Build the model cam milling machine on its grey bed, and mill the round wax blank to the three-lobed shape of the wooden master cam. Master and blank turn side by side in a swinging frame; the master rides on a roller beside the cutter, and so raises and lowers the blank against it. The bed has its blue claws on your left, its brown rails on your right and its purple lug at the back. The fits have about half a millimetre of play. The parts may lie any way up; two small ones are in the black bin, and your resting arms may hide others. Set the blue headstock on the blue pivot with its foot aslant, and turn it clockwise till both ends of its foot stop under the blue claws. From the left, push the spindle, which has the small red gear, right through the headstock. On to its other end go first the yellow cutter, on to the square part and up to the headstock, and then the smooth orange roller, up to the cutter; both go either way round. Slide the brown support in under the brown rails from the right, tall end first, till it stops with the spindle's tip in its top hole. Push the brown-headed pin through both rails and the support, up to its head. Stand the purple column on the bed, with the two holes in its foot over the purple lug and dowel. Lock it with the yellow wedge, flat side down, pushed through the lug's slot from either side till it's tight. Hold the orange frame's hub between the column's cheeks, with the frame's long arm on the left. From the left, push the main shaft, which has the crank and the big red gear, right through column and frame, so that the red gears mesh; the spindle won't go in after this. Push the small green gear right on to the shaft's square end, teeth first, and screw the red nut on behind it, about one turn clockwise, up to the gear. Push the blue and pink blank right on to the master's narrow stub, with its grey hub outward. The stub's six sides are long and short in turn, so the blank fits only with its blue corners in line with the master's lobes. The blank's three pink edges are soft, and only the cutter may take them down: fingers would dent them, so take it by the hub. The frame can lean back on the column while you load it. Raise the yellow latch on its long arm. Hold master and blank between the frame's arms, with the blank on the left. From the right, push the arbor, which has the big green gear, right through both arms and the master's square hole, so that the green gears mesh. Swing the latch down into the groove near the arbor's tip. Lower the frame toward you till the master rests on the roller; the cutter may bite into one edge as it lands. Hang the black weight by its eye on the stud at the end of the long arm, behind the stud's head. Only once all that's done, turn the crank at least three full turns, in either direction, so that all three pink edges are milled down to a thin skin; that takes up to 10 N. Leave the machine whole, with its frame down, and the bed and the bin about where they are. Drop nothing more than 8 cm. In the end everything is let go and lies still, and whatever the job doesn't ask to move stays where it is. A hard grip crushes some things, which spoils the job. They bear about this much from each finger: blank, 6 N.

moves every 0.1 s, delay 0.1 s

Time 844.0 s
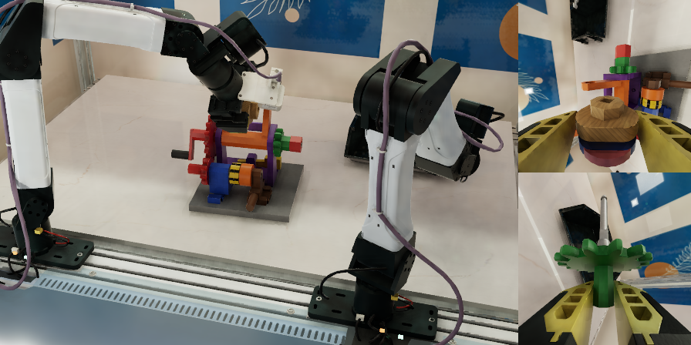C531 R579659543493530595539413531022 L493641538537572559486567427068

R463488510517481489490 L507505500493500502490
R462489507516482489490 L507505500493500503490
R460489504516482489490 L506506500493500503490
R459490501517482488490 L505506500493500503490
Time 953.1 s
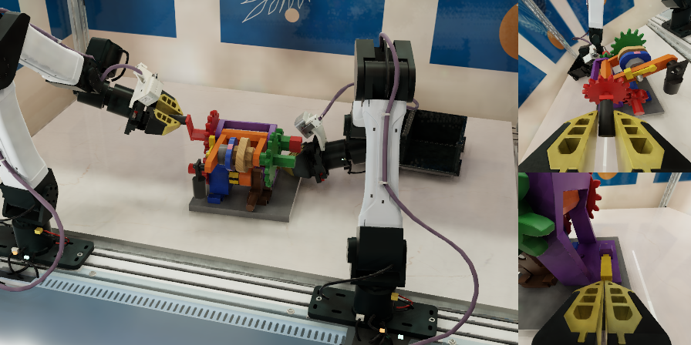C531 R508682555407531518520503598000 L460652546594534500484543411017

R487492500505496500500 L500510480491504500490
R487492500505496500500 L501509481492504500490
R488492500505496500500 L501508483492504500490
R487492500505496500500 L501508484493504500490
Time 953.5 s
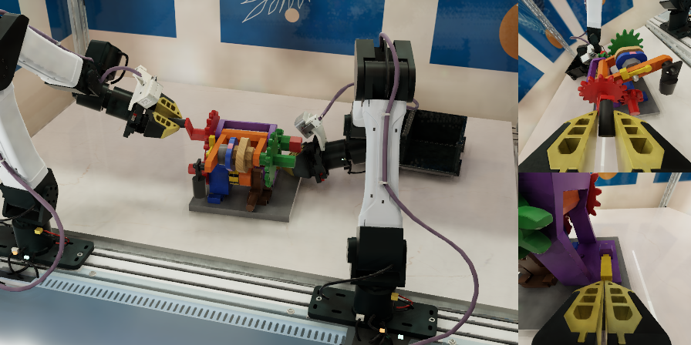C531 R508682555407531518520503598000 L460653545594535499484542411017

R487492500505496501500 L501507485493505500490
R487492500505496500500 L501507485493505500490
R488492500504496500500 L501507486493504500490
R488492500505496500500 L502506487494504499490
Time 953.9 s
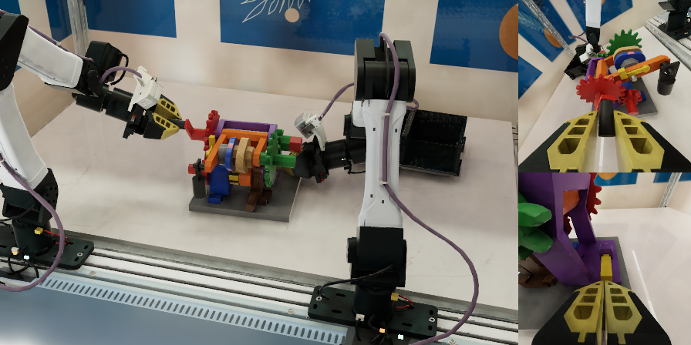C531 R508682555407531518520503598000 L459653544594535498483540410017

R487492500505496500500 L502505488495504499490
R487492500505496500500 L502504489495504499490
R487492500505496500500 L502500493497504499490
R487492500504496500500 L503499494498503498490
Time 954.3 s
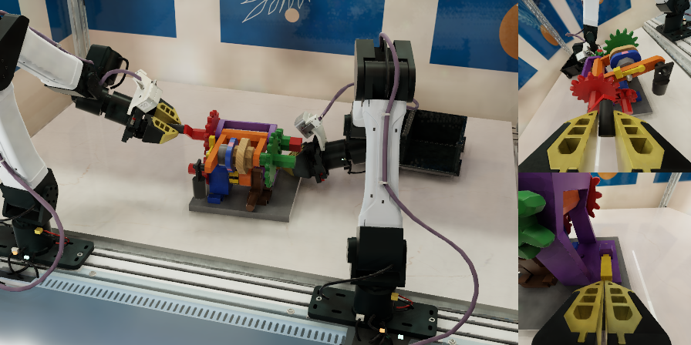C531 R508682555407531518520503598000 L459655543593536497483537409016

R487492500504496500500 L503499494498503498490
R487492500504496500500 L503498495499503498490
R487492500505496500500 L502501493499503499490
R488492500505496500500 L501504491498503500490
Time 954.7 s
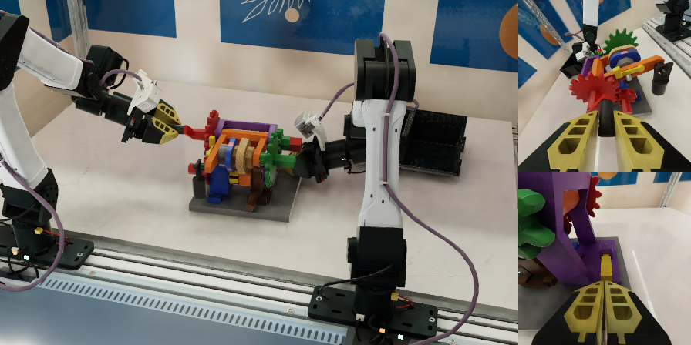C531 R508682555407531518520503598000 L459655543593536497482537409016

R487492500505496500500 L498511488498502501490
R488492500505496500500 L496517485498501503490
R487492500505496500500 L494525484499499504490
R487492500504496501500 L492530486500497506490
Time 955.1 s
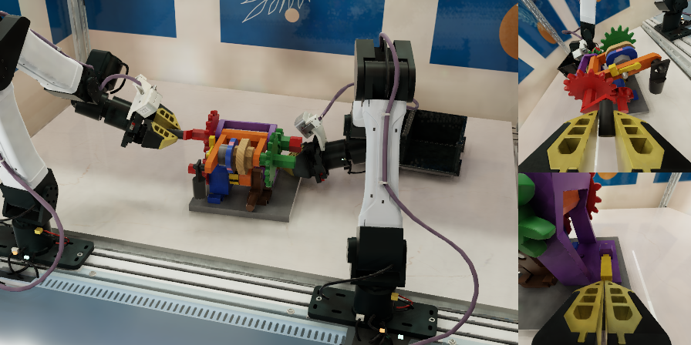C531 R508682555407531518520503598000 L459658541593537497482537409016

R487492500504496501500 L491534491501496507490
R488492500504497500500 L490537496501494508490
R489493500504497500500 L492539505502493508490
R489493500504497500500 L492541513503492508490
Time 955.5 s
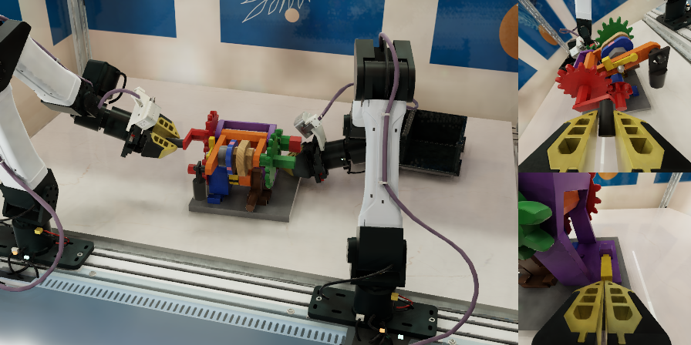C531 R508682555407531518519502598000 L458662540593536500484544412016

R489493500504497500500 L494539524504492507490
R489493500504497500500 L496532533507491506490
R489493500504497500500 L498523542511491504490
R489493500504497500500 L500513549514492502490
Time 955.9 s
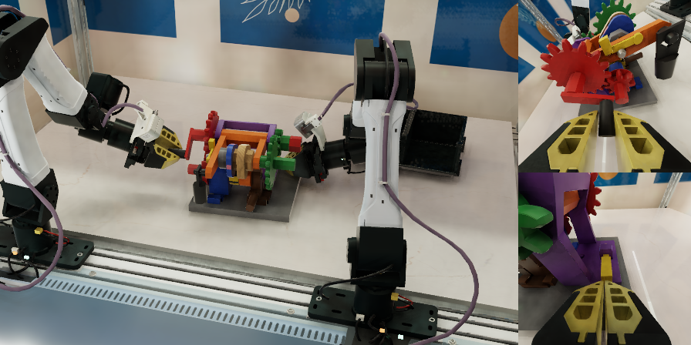C531 R508682555407531518519502598000 L459670543593536502484546412016

R489493500504497500500 L502502555516493501490
R489493500504497500500 L504493559517493499490
R489493500504497500500 L506482559519495497490
R489493500504497500500 L508472559520496495490
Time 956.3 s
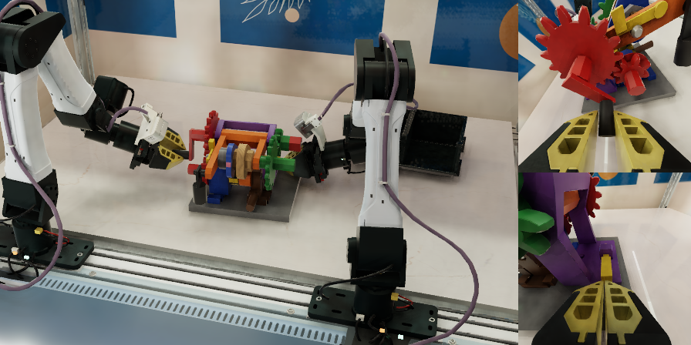C531 R508682555407531518519502598000 L460673550593535501484546413016

R489493500504497500500 L509462556520498493490
R489493500504497500500 L511453552519500492490
R489493500504497500500 L511445544518502490490
R489493500504497500500 L512437540519504488490
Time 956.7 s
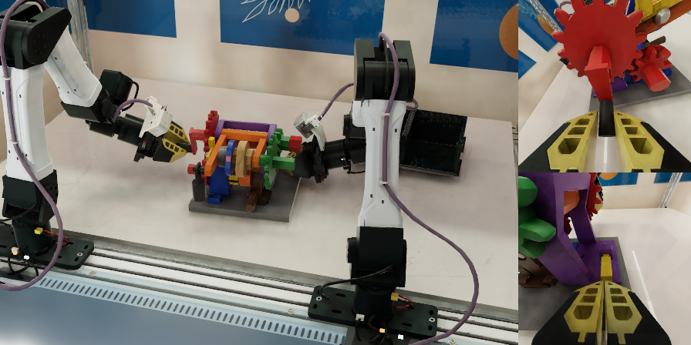C531 R508682555407531518519502598000 L461672554593537500483541410016

R489493500504497500500 L512438540523504487490
R489493500504497500500 L512439540526504486490
R489493500504497500500 L512439540529503485490
R489493500504497500500 L512439540531503484490
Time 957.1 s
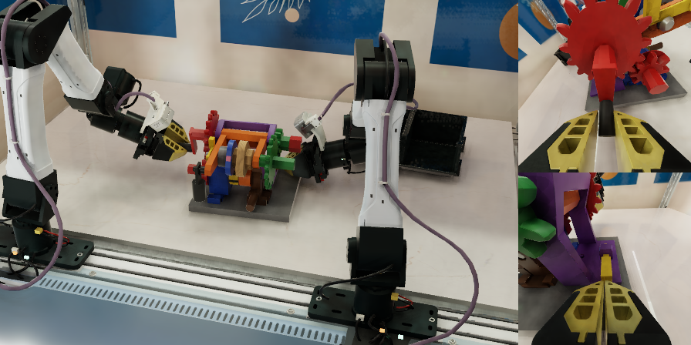C531 R508682555407531518519502598000 L461672554592539497482534408016

R489493500504497500500 L512439540531503484490
R489493500504497500500 L512439540531503484490
R489493500504497500500 L512439540531503484490
R489493500504497500500 L513440538531504485490
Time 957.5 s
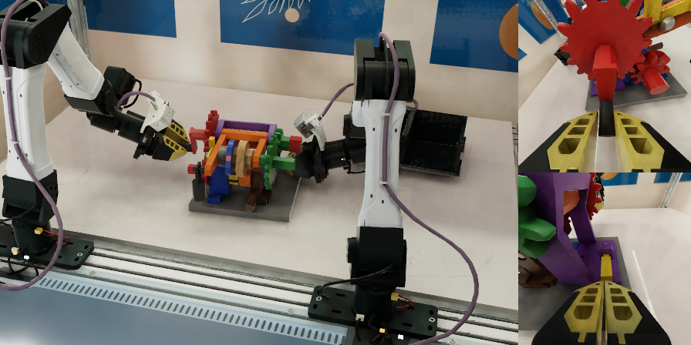C531 R508682555407531518519502598000 L461671555592539497482535408016

R489493500504497500500 L514434529527506484490
R490493500504497500500 L512438510518509485490
R490493500504497500500 L508464494507506493490
R490493500504497500500 L508472489502504497490
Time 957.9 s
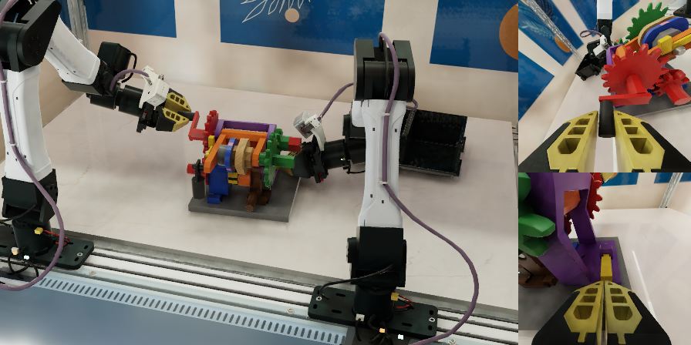C531 R507682555407531517519502598000 L463656561596528498484550415017

R490493500504497500500 L506474482500504498490
R489493500504497500500 L505477475498504499490
R490493500504497500500 L504485471497503500490
R490493500504497500500 L503492467496503502490
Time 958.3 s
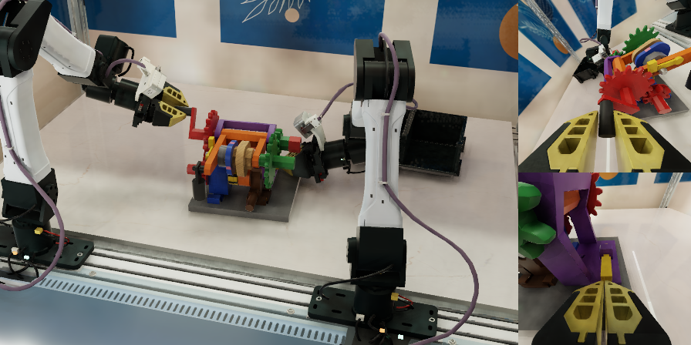C531 R507682555407531517519502598000 L462651556596529495483543411017

R489493500504497500500 L500501463496502503490
R490493500504497500500 L498509459495502504490
R490493500504497501500 L496519459494501505490
R490493500504497500500 L494527458493500507490
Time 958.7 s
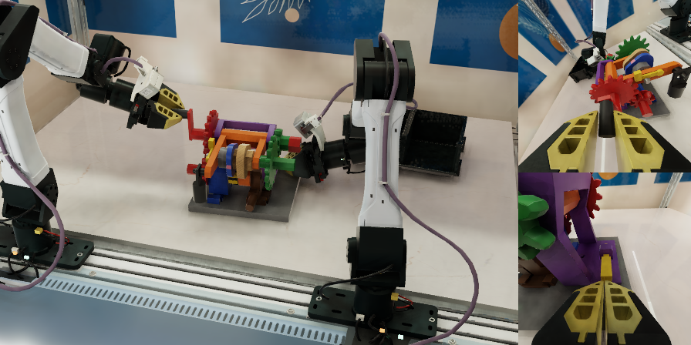C531 R507682555406531517519502598000 L460650549595532496483541410017

R490493500504497500500 L493536461492499508490
R491493500504498500500 L492544463492498510490
R493493501503498500500 L492553468493497510490
R494493501503498500500 L491561472492496512490
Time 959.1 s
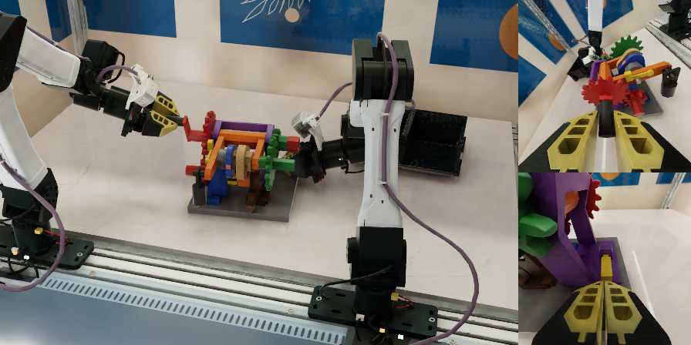C531 R506682555406531517518502598000 L458652544595533500485544412017

R494493501503498500500 L491565482493495513490
R494493501503498500500 L491569491494493514490
R494493501503498500500 L492572500495491514490
R494493501503498500500 L492572499492491515490
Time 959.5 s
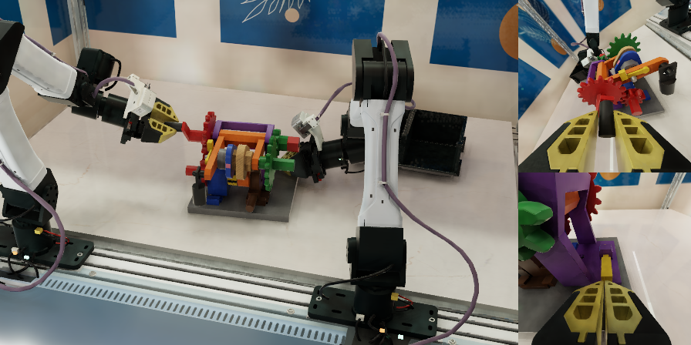C531 R506682555406531517518501598000 L458653543596529502486551415017

R494493501503498500500 L493573508494489516490
R494493501503498500500 L493573507493488518490
R494493501503499500500 L493573506492487520490
R494493501503498500500 L493573506492485522490
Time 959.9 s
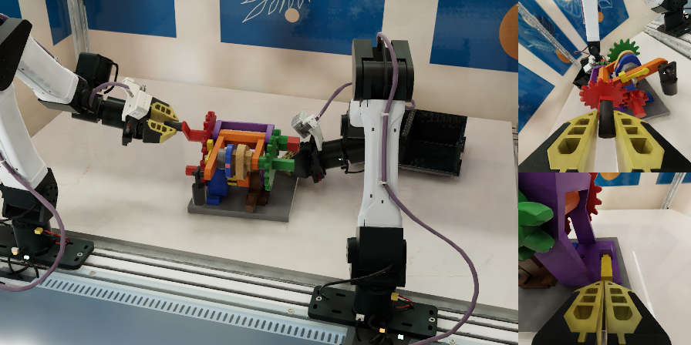C531 R506682555406531517518501598000 L458653543598522498486555418017

R494493501503498500500 L492573506491484524490
R494493501503498500500 L492574506491484524490
R494493501503498500500 L492574505490484524490
R494493501503499500500 L492574505490484524490
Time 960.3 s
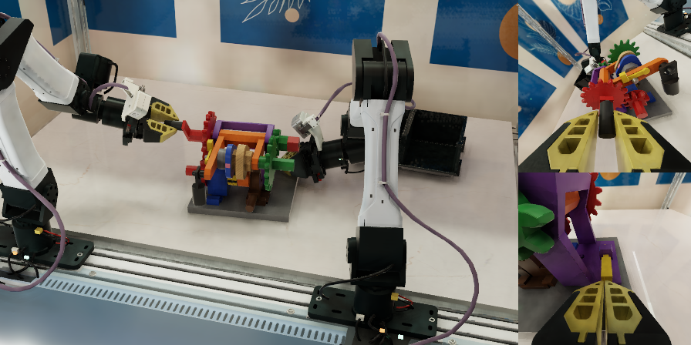C531 R506682555406531517518501598000 L458653543598521498486557419016

R494493501503498500500 L492575505489484524490
R494493501503498500500 L492575505489484524490
R494493501503498500500 L492574505489484524490
R494493501503498500500 L492574505489483525490
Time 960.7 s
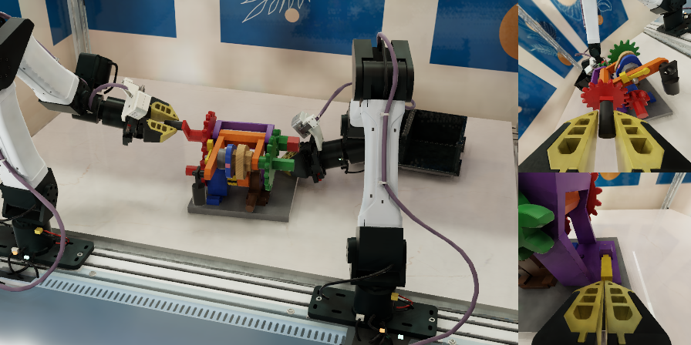C531 R506682555406531517518501598000 L458653543598521497486557419016

R494493501503498500500 L492574505489483525490
R494493501503498500500 L492575505489483525490
R494493501503498500500 L500500500500500500490
R494493501503498500500
R494493501503498500500 L499506501
R494493501503498500500 L499510497497499502490
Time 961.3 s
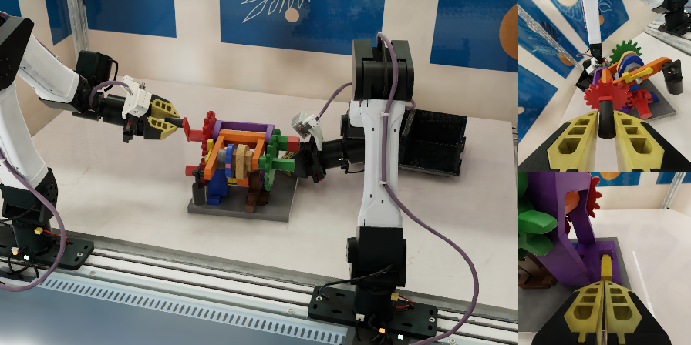C531 R506682555406531517518501598000 L459652544598521498486558420016

R494493501503498500500 L499510497498499502490
R494493501503498500500 L500508495498497503490
R494493501503498500500 L501507493499495505490
R494493501503499500500 L501507493499495505490
R495493501503499500500 L500510491497496505490
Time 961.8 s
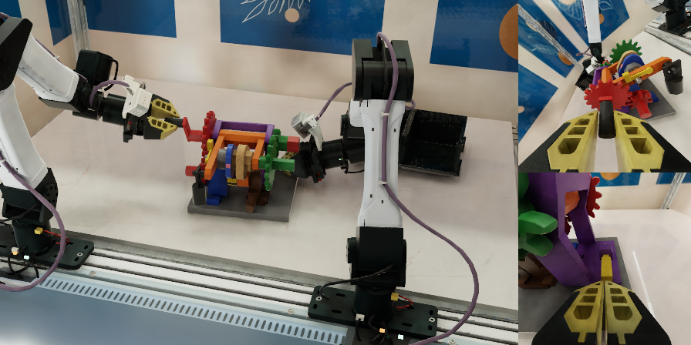C531 R506682555406531516518501598000 L459651544597523500486557419016

R495494501503499500500 L501512490497498503490
R495494501503499500500 L501513488496499503490
R496494501503499500500 L500515486495500503490
R496494501503499500500 L500517484495500503490
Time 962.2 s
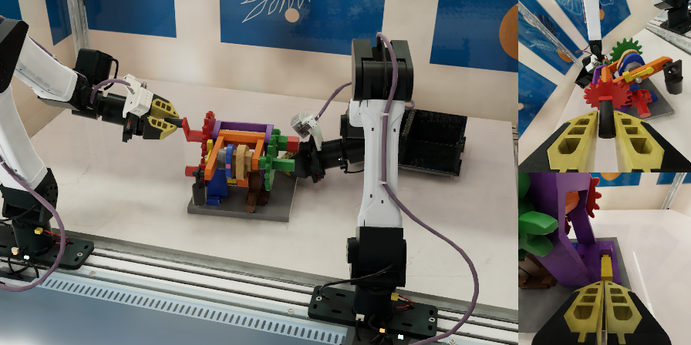C531 R506682555406531516517501598000 L458652544597524500487556418016

R496494501503499500500 L500519482494500503490
R496494501503499500500 L499521480494500503490
R496494501 L499523480494501503490
R497494501 L499525480494501503490
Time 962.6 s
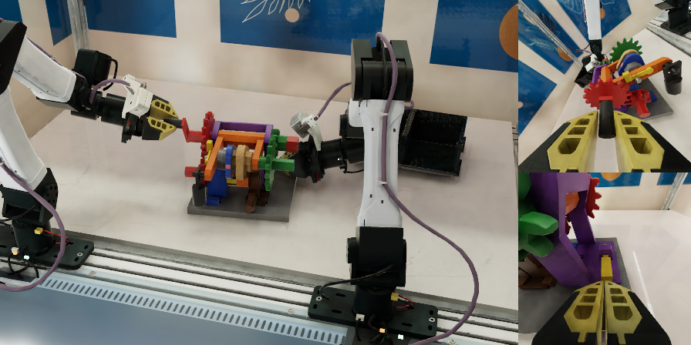C531 R505681555406530516517501599000 L458652543597524501487555418016

R497494501 L499527479494501503490
R497494501 L499530478494500504490
R497494501 L499530478493500504490
R497494501 L498531478492500504490
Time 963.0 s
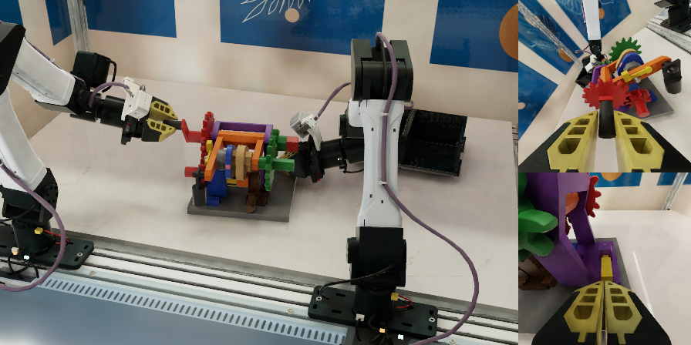C531 R505681555406530516517501599000 L458652542597524502488558419016

R497494501 L498534478491500505490
R497494501 L497537477490500505490
R497494501 L497537478489500505490
R497494501 L497539478488499506490
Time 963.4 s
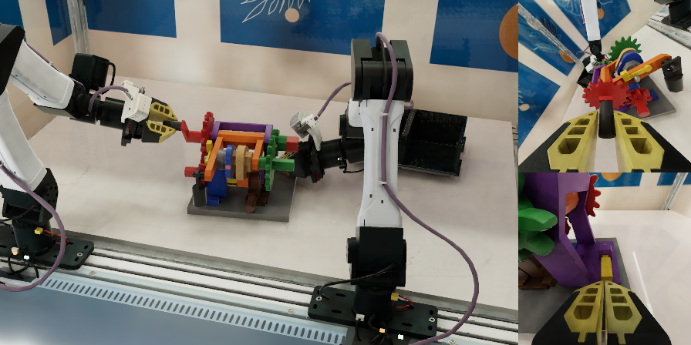C531 R505681555406530516517501599000 L458652542597523503488561421016

R497494501 L497542478487499506490
R497494501 L497545478487499507490
R497494501 L497544478486499507490
R497494501 L496547479485498508490
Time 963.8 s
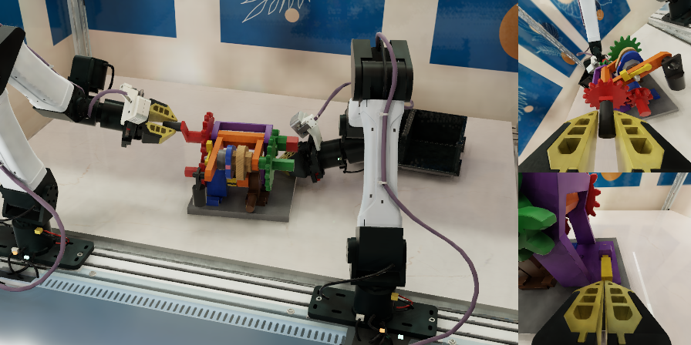C531 R505681555406530516517501599000 L458653542598521504489564424016

R497494501 L496550479484498508490
R497494501 L496552480484498508490
R497494501 L496555481484497509490
R497494501 L496556483483497509490
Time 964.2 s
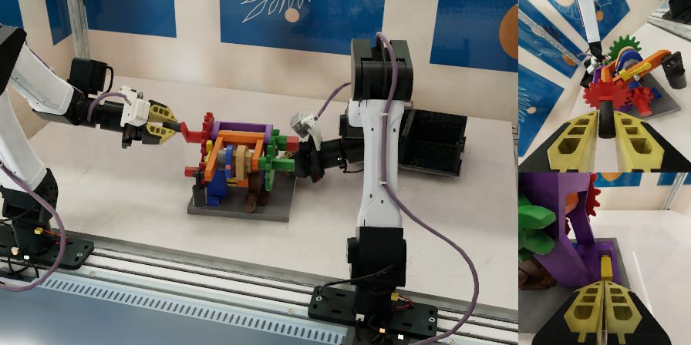C531 R505681555406530516517501599000 L458653542598520504490567426016

R497494501 L496559483482496510490
R497494501 L496561485482496511490
R497494501 L500500500500500500490
R497494501 L500500500500500500490
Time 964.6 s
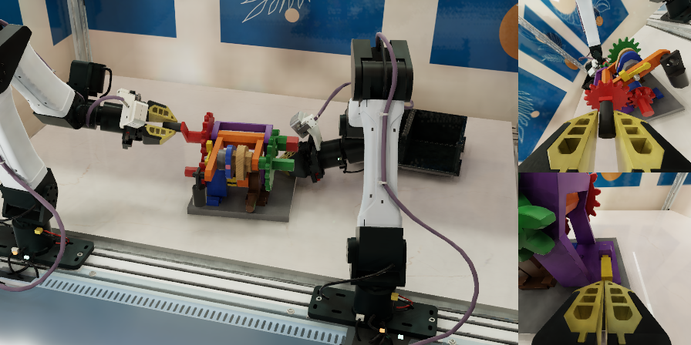C531 R505681555406530516517501599000 L458653542599517502490569428016

R497494501 L500503499
R497494501 L500506497
R497494501 L500506497
R497496500501499501500 L500505496
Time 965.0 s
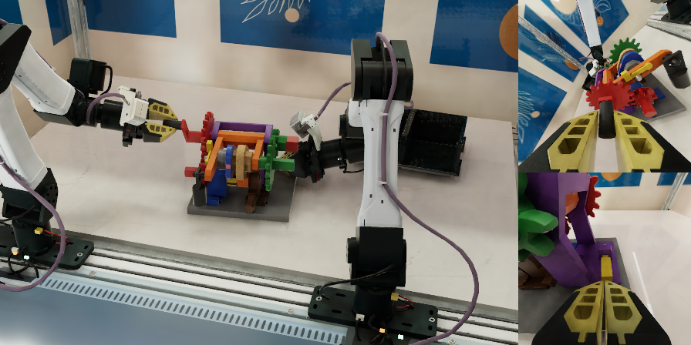C531 R505681555406530516517501599000 L458652542599517502490568428016

R497498499 L501504494499499499490
R496498499 L501502497500499499490
R497498499 L501501499501498499490
R497498499 L501500500
R497498499 L501499502502498499490
R497498499 L501498505503497499490
R497498499 L501497507504497499490
R497498499 L502496510503497499490
R497498499 L502496513503497499490
R497498499 L502496513503497499490
R496498499 L502496515503497499490
R497498499 L502497516502497500490
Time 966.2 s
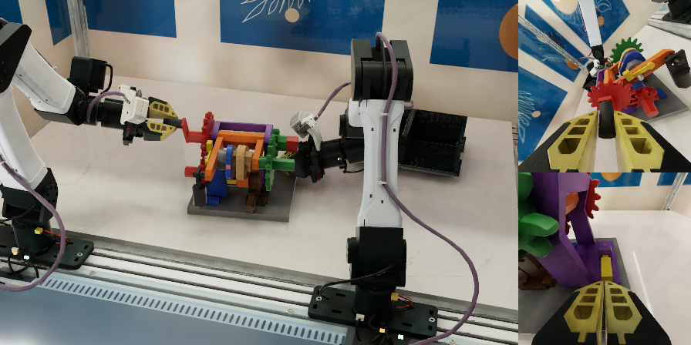C531 R505681555406530516517500599000 L458651543599517502490569428016

R497498499 L503498518502497500490
R497498499 L503499519502497500490
R497498499 L502500517503497500490
R497498499 L502502515502497500490
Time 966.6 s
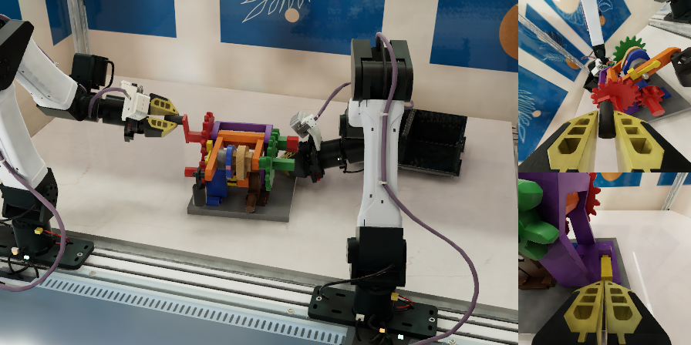C531 R505681555406530516517500599000 L459650546599517502490568428016

R497498499 L502503513501498500490
R497498499 L503503510500499499490
R497498499 L503503507
R497498499 L503503506
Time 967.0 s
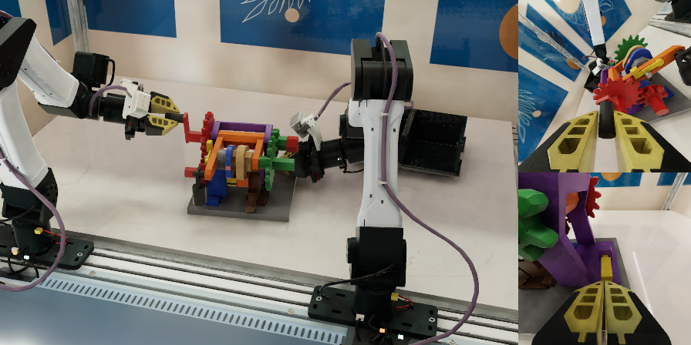C531 R505681555406530516517500599000 L459650547599516502490568427016

R497498499 L503503506
R497498499 L503504506
R497498499 L502504506
R496498499 L502503506
R497498499 L502503506
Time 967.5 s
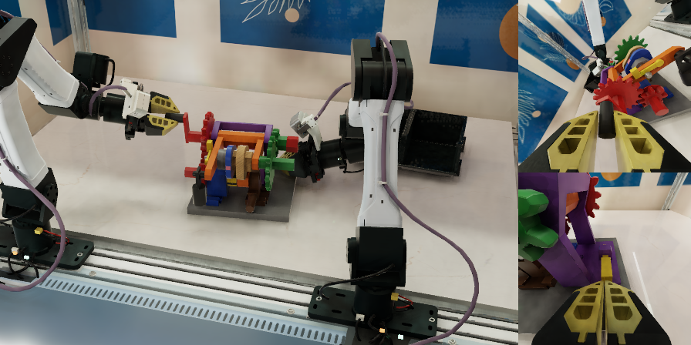C531 R505681555406530516517500599000 L459650547599516501490568427016

R497498499 L502503505
R497498499 L502503505
R497498499 L502503505
R497498499 L501507504500498501490
R497498499 L500509502499498502490
R497498499 L499512501497497502490
R497498499 L498514500496497503490
R497498499 L497517499495497504490
R497498499 L496519497493496504490
R497498499 L496519498493496504490
R497498499 L496519498493496504490
R497498499 L496519497493496504490
R497498499 L496519497494496504490
R497498499 L496519498494496504490
R497498499 L497518498494497504490
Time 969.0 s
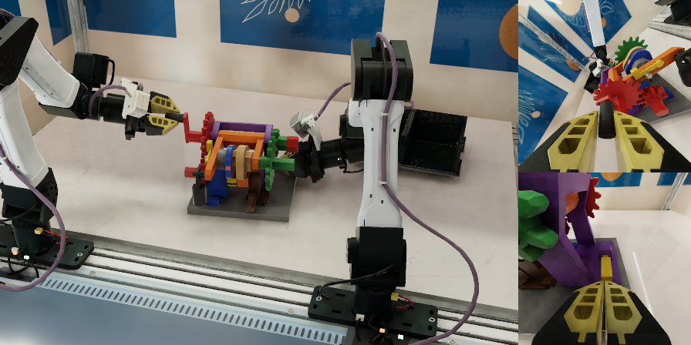C531 R505681555406530516517500599000 L459650547599515500490568427016

R497498499 L497518498494497504490
R497498499 L497517498493496504490
R497498499 L497517498493496504490
R497498499 L497517498493496504490
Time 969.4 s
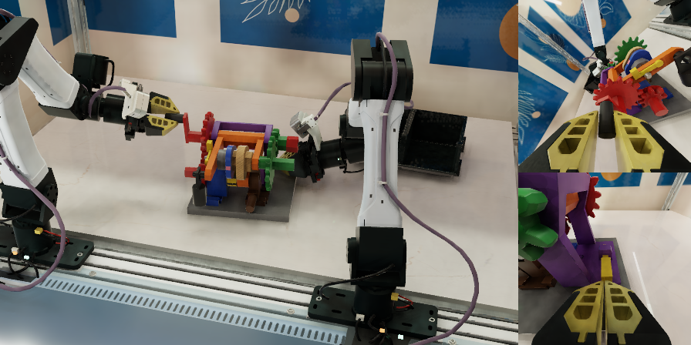C531 R505681555406530516517500599000 L459651546599515500490567427016

R497498499 L497516500494496504490
R497498499 L497516500494496504490
R497498499 L497516500493497504490
R497498499 L498515501494497504490
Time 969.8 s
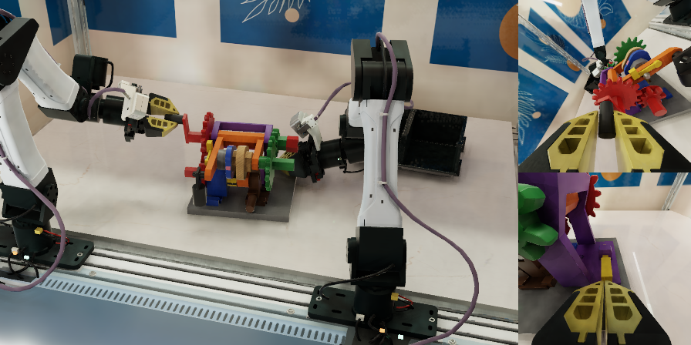C531 R505681555406530516517500599000 L459651546599514500490568427016

R497498499 L498514501494497504490
R497498499 L498514501494497504490
R496498499 L498512498495498503490
R497498499 L499510496496499502490
R497498499 L500508493497500500490
R497498499 L500507492497500499490
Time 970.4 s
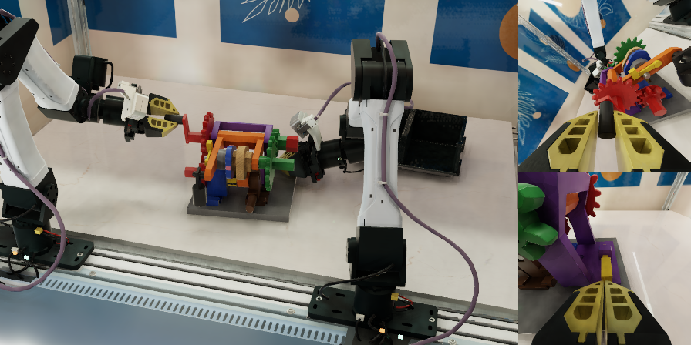C531 R505681555406530516517500599000 L459651546599514501491569428016

R497498499 L500508490496501500490
R497498499 L500509489494501501490
R497498499 L500510487492501501490
R497498499 L500510487492501501490
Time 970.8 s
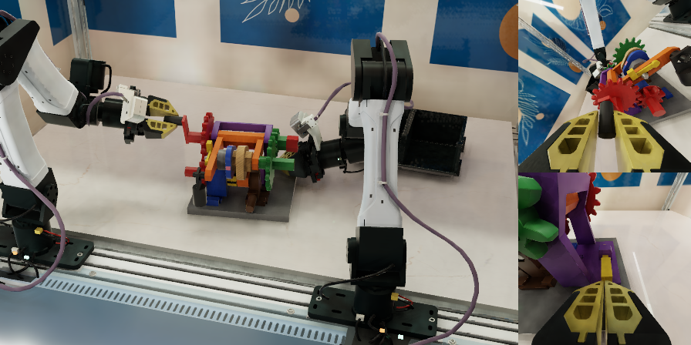C531 R505681555406530516517500599000 L458651545599513501492570429016

R497498499 L500510488492501502490
R497498499 L500511489492501502490
R497498499 L500511489493501502490
R497498499 L500512488493501502490
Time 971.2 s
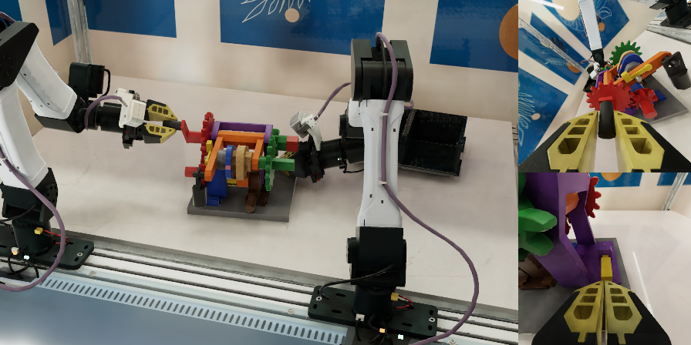C531 R505681555406530516517500599000 L458653542599513500491568428016

R497498499 L500509491494501502490
R497498499 L501508493496500502490
R497498499 L501506494497499502490
R497498499 L501507494
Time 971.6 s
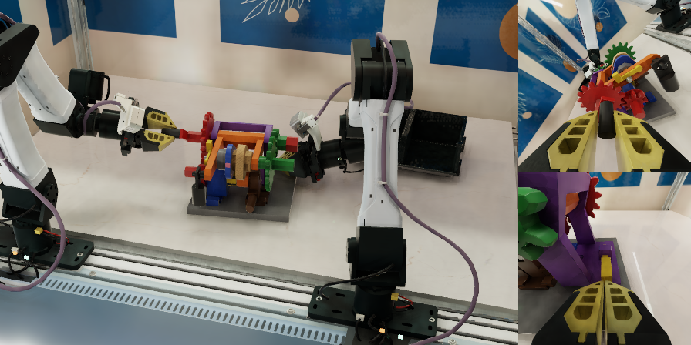C531 R505681555406530516517500599000 L457655539599514498490564424016

R497498499 L500506495
R497498499 L500507495
R497498499 L500508494
R497498499 L500500500500500500490
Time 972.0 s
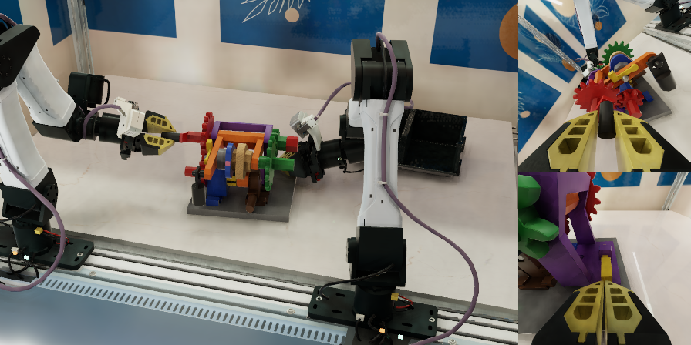C531 R505681555406530516517500599000 L457657538599514499490565425016

R497498499 L500500500500500500490
R497498499
R497498499
R497498499 L500503499
R497498499 L500506498501499501490
R497498499 L500507497
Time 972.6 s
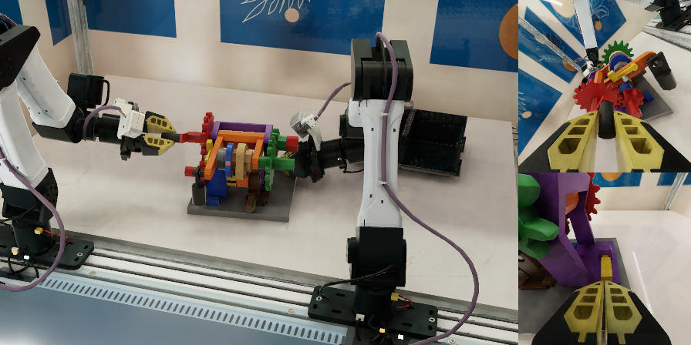C531 R505681555406530516517500599000 L457657538599514499490566425016

R497498499 L500510497
R496498499 L500512497
R497498499 L499515496498498502490
R497498499 L499514497498498502490
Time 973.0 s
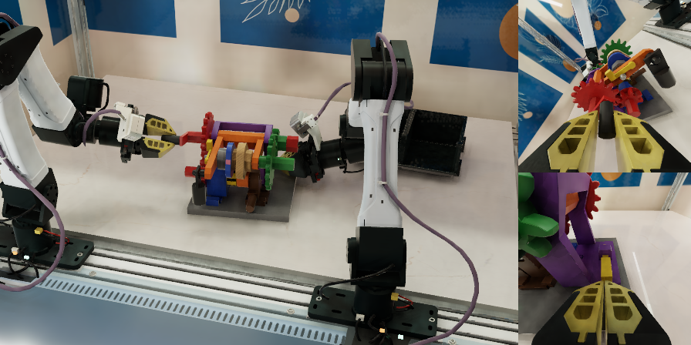C531 R505681555406530516517500599000 L457658538599514500491567427016

R497498499 L499514497497498502490
R497498499 L499516498496498502490
R497498499 L499518499496498503490
R497498499 L499517500496498502490
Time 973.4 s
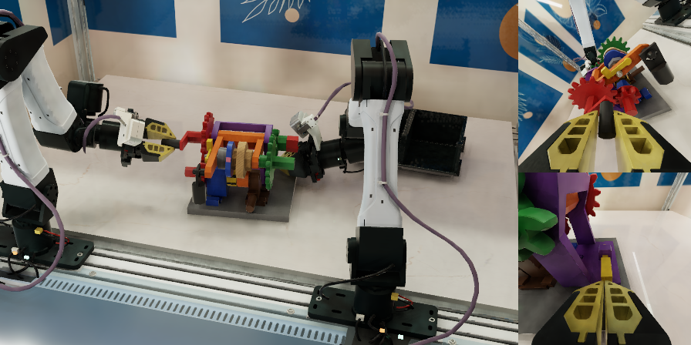C531 R505681555406530516517500599000 L457660537599514500491568427016

R497498499 L499514501497497502490
R497498499 L499514502498497502490
R497498499 L499513503498497502490
R497498499 L500515504498497502490
